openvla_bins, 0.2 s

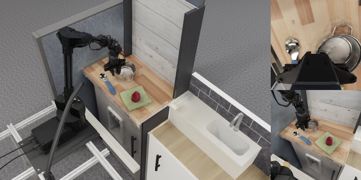R -88 -80 1290, 1 67 75, 91 -32 27, 21. Camera 929, 0 -68 -74

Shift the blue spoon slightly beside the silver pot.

128 128 128 128 128 128 94
